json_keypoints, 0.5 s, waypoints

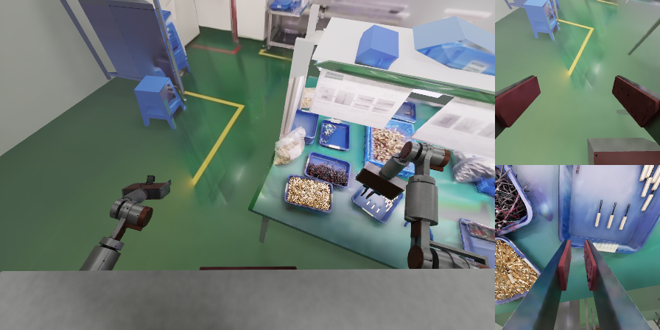R 480 -516 85, 0 0 -100, -66 -75 0, 14. L 549 405 78, 73 -1 -68, 0 -100 2, 84. Base. Camera 62 2 886, 59 0 -81, 0 -100 0
{"right": {"points": [480.2, -516.0, 204.8, 491.6, -502.8, 84.9, 468.9, -528.6, 84.8]}, "left": {"points": [461.4, 407.1, 159.5, 549.2, 353.4, 78.8, 549.0, 457.3, 76.4]}, "base": [0.0, 0.0, 0.000]}

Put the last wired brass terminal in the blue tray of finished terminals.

{"right": {"points": [502.9, -338.0, 195.3, 507.9, -320.9, 75.4, 497.0, -352.7, 75.1]}, "left": {"points": [461.4, 407.1, 159.5, 549.2, 353.4, 78.9, 548.9, 457.4, 76.3]}}
